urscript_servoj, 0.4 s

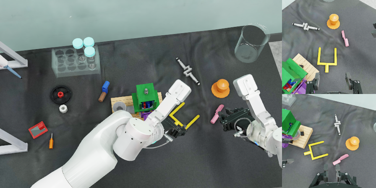R joints 49 75 -65 -125 95 35 -31, 444 -209 173, 66 26 -71, 37 -93 0, 17. L joints -43 22 55 -102 -75 63 29, 453 -65 132, 43 -50 -75, -75 -66 2, 59. Camera 86 69 1083, 44 -5 -90, -11 -99 0
servoj([0.8600, 1.3159, -1.1336, -2.1848, 1.6654, 0.6035, -0.5441]) # right
rq_move(192) # right
servoj([-0.7516, 0.3849, 0.9622, -1.7767, -1.3169, 1.1006, 0.5029]) # left
rq_move(41) # left

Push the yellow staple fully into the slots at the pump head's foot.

servoj([-0.8380, 0.3601, 1.1748, -1.6179, -1.2446, 0.9325, 0.3584]) # left
rq_move(44) # left
